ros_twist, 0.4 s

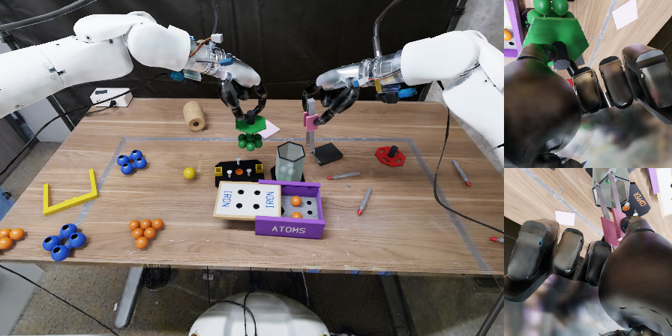R 556 -114 246, -9 35 -93, -94 -34 -4, 22, tips -20 -144 239, -19 -177 240, -3 -138 146, 20 -138 142, 36 -148 131. L 569 35 243, -7 -15 -99, 79 -62 4, 17, tips -27 154 226, -29 180 227, -6 148 137, 11 154 131, 27 162 117. Camera 30 23 631, 68 1 -73, 1 -100 -1

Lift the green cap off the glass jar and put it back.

right_twist: {linear: {x: -0.049, y: -0.081, z: -0.062}, angular: {x: -0.28, y: -0.29, z: 0.30}}
right_gripper: {position: 0.024}
right_thumb: {thumb_x: 0.000, thumb_y: 0.000, thumb_z: 0.000}
right_index: {index_x: 0.000, index_y: 0.000, index_z: 0.000}
right_middle: {middle_x: 0.000, middle_y: 0.000, middle_z: 0.000}
right_ring: {ring_x: 0.000, ring_y: 0.000, ring_z: 0.000}
right_little: {little_x: 0.000, little_y: 0.000, little_z: 0.000}
left_twist: {linear: {x: 0.009, y: -0.138, z: 0.006}, angular: {x: -0.04, y: -0.04, z: 0.05}}
left_gripper: {position: 0.000}
left_thumb: {thumb_x: 0.000, thumb_y: 0.000, thumb_z: 0.000}
left_index: {index_x: 0.000, index_y: 0.000, index_z: 0.000}
left_middle: {middle_x: 0.000, middle_y: 0.000, middle_z: 0.000}
left_ring: {ring_x: 0.000, ring_y: 0.000, ring_z: 0.000}
left_little: {little_x: 0.000, little_y: 0.000, little_z: 0.000}
